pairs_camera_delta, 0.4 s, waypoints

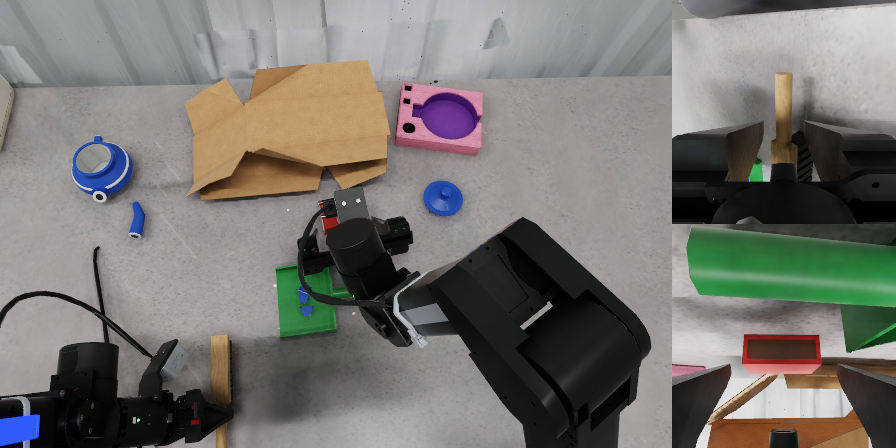R 16 8 758, -19 -42 89, -97 20 -11, 91. L -163 266 647, 70 22 68, -71 34 62, 38. Camera 740, 1 -39 -92

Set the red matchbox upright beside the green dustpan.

R: position x=-3 y=-21 z=+38 rotation rx=+0.2 ry=+0.4 rz=+0.7 grip=+1 | L: position x=+0 y=+0 z=+0 rotation rx=+0.0 ry=+0.0 rz=+0.1 grip=+1
